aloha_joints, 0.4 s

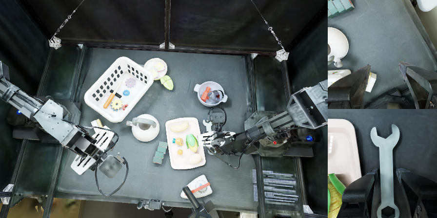R joints 24 4 50 -35 49 134, -18 -221 13, 44 7 -90, 13 -99 -1, 29. L joints -30 -10 15 0 74 2, -164 175 219, -9 -17 -98, -84 54 -1, 44. Camera -249 -24 942, 34 2 -94, 6 -100 0
[-0.516, -0.167, 0.254, 0.005, 1.286, 0.036, 0.72, 0.420, 0.062, 0.867, -0.603, 0.852, 2.335, 0.48]

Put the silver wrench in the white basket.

[-0.516, -0.167, 0.254, 0.005, 1.286, 0.036, 0.73, 0.425, 0.052, 0.864, -0.600, 0.858, 2.332, 0.00]
